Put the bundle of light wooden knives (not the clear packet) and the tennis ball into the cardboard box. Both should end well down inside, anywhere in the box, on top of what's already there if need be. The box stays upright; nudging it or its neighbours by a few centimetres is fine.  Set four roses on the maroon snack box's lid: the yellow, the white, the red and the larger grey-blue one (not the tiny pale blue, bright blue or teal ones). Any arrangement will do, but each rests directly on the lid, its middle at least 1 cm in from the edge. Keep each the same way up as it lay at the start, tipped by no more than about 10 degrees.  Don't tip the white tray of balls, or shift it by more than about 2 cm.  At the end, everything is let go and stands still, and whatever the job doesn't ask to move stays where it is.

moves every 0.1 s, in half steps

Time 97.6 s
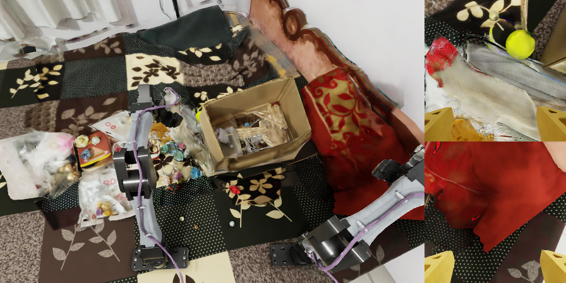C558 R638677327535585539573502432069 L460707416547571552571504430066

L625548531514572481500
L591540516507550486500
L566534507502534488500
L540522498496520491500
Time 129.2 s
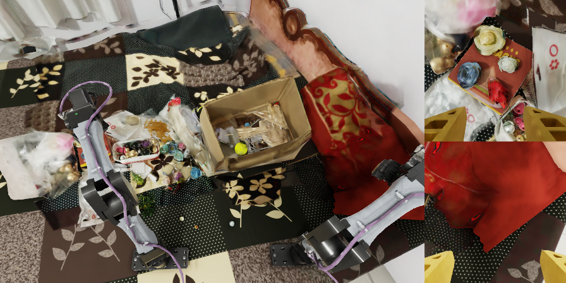C558 R638677327535585539573502431069 L387685372453583530551498586044

done
